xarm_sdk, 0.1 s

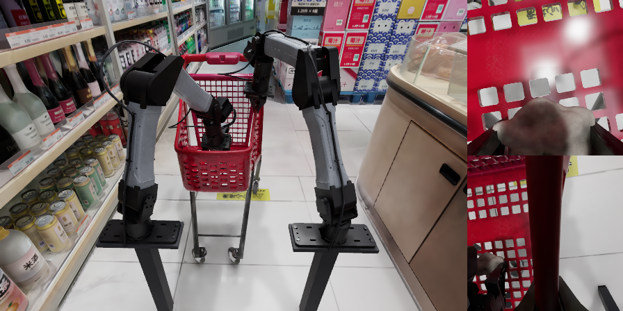R 422 -66 609, 22 8 -97, -11 -99 -11, 10. L 374 71 440, 34 -8 -94, -16 -99 3, 56. Camera -424 -10 971, 83 3 -56, 3 -100 -1
right.set_servo_cartesian([422.4, -66.4, 608.6, -173.5, -12.2, -7.7])
right.set_gripper_position(85)
left.set_servo_cartesian([374.4, 71.2, 439.5, 178.5, -20.3, -8.8])
left.set_gripper_position(483)

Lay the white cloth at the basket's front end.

right.set_servo_cartesian([422.5, -66.5, 608.6, -173.5, -12.2, -7.6])
right.set_gripper_position(0)
left.set_servo_cartesian([334.3, 73.7, 441.8, 179.0, -17.8, -8.5])
left.set_gripper_position(433)
